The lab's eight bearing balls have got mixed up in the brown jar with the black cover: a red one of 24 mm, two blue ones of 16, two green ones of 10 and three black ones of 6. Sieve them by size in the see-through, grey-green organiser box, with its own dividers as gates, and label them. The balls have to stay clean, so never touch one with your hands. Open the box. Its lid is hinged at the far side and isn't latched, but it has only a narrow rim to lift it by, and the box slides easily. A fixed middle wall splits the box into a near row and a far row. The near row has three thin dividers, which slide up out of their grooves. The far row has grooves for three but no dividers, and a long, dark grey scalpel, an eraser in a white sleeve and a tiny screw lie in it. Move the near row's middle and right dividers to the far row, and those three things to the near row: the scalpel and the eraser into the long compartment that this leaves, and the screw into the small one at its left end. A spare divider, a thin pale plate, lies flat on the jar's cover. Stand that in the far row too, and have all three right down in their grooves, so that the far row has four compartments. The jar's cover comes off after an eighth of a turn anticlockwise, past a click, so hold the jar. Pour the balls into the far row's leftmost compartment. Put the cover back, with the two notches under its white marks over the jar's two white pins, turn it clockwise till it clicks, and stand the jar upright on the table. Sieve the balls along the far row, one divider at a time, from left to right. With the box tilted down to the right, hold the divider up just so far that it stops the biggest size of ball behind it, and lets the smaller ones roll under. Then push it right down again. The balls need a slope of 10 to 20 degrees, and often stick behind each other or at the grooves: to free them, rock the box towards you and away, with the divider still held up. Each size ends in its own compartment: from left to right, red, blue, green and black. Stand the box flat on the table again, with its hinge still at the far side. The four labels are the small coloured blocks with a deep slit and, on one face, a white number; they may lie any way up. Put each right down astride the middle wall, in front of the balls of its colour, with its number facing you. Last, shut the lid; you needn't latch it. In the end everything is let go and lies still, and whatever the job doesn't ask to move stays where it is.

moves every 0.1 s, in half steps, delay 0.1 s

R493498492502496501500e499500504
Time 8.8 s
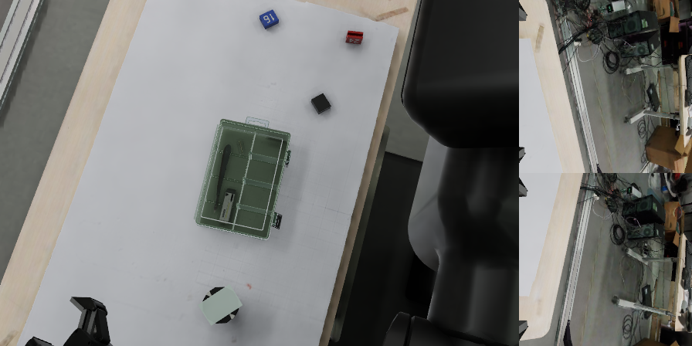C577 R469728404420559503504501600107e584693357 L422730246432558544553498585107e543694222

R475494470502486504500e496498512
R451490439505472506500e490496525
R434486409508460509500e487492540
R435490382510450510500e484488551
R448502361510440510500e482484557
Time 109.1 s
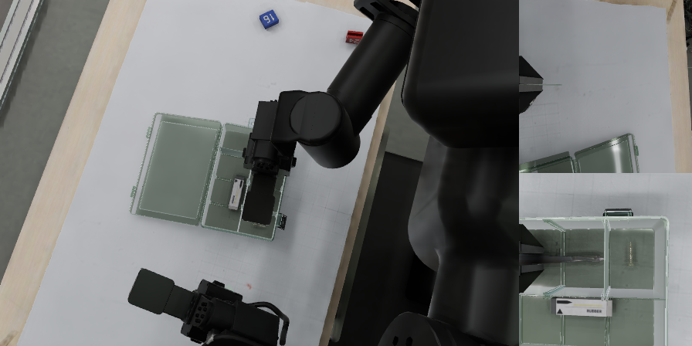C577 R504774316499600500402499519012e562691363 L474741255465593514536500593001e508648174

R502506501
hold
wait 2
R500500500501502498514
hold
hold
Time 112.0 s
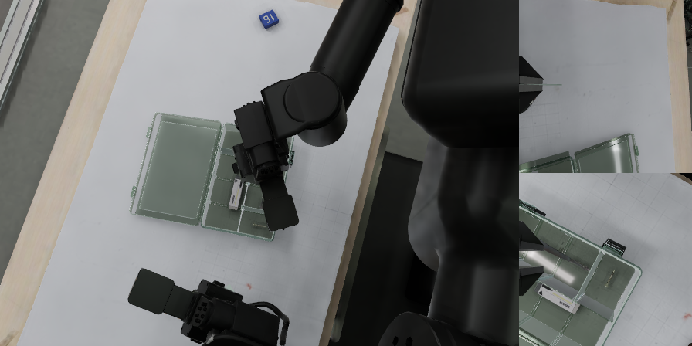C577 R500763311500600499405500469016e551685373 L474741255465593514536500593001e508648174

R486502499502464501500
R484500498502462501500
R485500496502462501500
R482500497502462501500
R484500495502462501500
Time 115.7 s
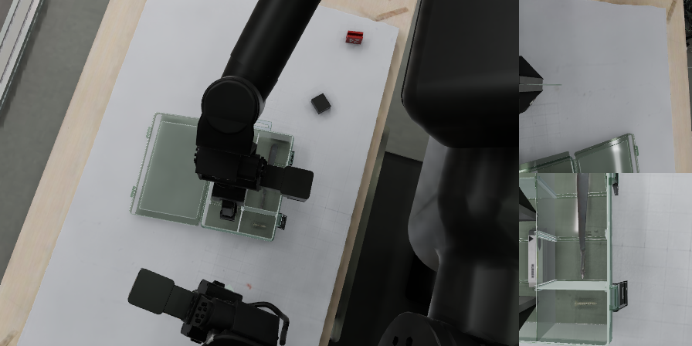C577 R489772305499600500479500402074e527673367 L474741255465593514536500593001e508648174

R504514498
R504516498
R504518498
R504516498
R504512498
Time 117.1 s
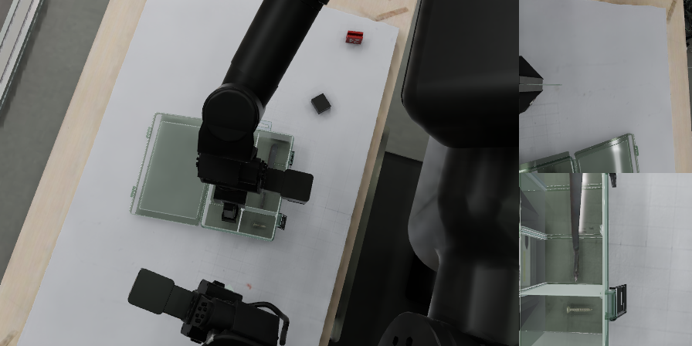C577 R489776305500600500480500402074e527674365 L474741255465593514536500593001e508648174

R500500500500500500494
R500500500500500500494
R500500500500500500488
R500500500500500500488
R500500500500500500488
R500500500500500500488
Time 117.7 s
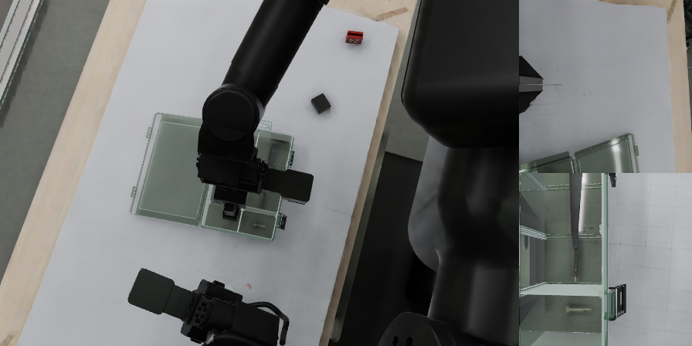C577 R489776305500600500480500402065e527674365 L474741255465593514536500593001e508648174

R500500500500500500494
R500500500500500500494
R500500500500500500494
R500500500500500500504
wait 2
R500478500
R499454502
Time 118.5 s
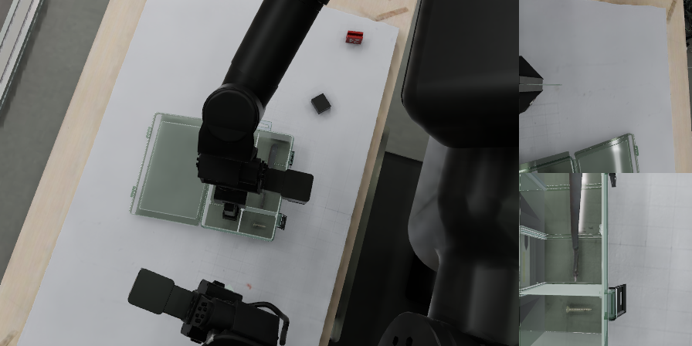C577 R490776305500600500480500402064e527674365 L474741255465593514536500593001e508648174

R492442501
R490440500
R514458521
R537476541
R536490538
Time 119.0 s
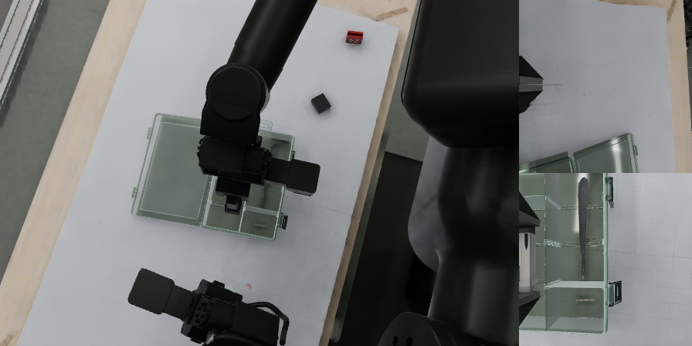C577 R492764307500600500480500402064e528671373 L474741255465593514536500593001e508648174

R535506530
R534518531
R530520526
R515524509
R503528502
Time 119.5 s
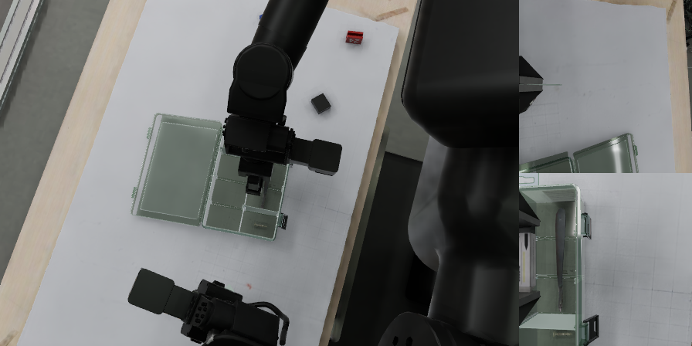C577 R500767314500600500480500402064e534671381 L474741255465593514536500593001e508648174

R502528501
R500522500
R500518500
R500512500
R500510500
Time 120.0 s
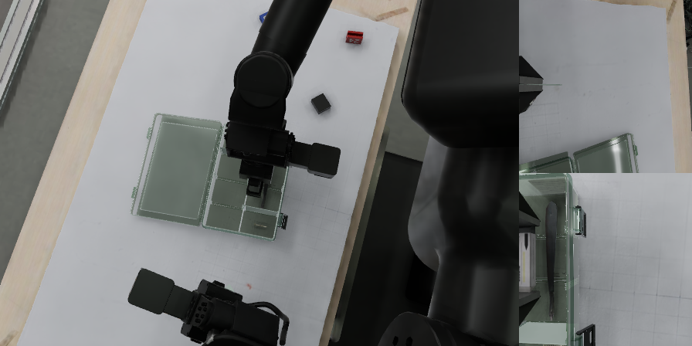C577 R500773315500600500480500402064e534673379 L474741255465593514536500593001e508648174

R500512500
R502514501
R502514501
R501510498
hold
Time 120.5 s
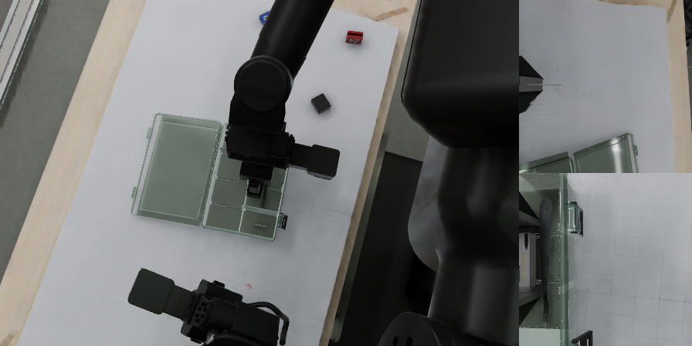C577 R500776315500600500480500402064e534674377 L474741255465593514536500593001e508648174

hold
hold
hold
R500500500500500500514
R500500500500500500511
R500500500500500500508
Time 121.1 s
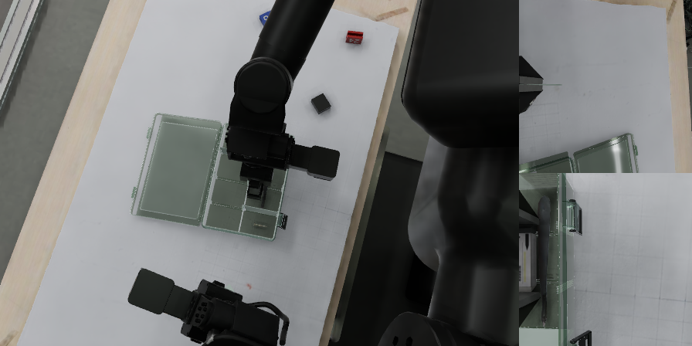C577 R500776315500600500480500402070e534674377 L474741255465593514536500593001e508648174

hold
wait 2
R500478500
R500458500
R493446502
R492446504
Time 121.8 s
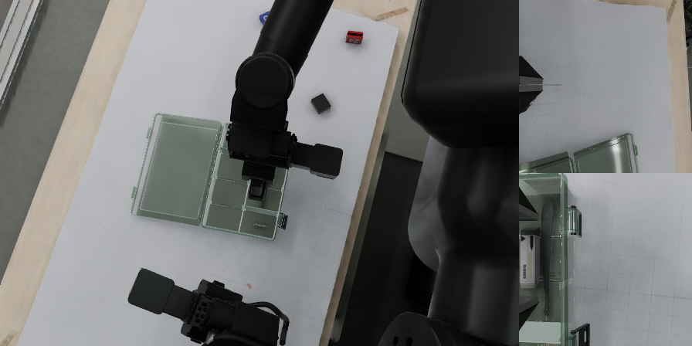C577 R501771314500600500480500402075e535673380 L474741255465593514536500593001e508648174

R495446516496512499500
R497448530492522497500
R497464540490528493500
R499478537489532491500
R499484537489534491500
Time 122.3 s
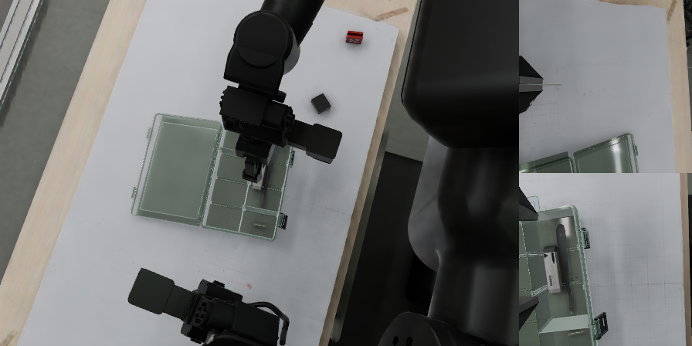C577 R501760320504600494465495407075e540669389 L474741255465593514536500593001e508648174

R500484536489534491500
R499484537488534493500
R499484537488532493500
R500488533490528493500 L508508526500498500500
R498488526492524494500 L516518555500494497500
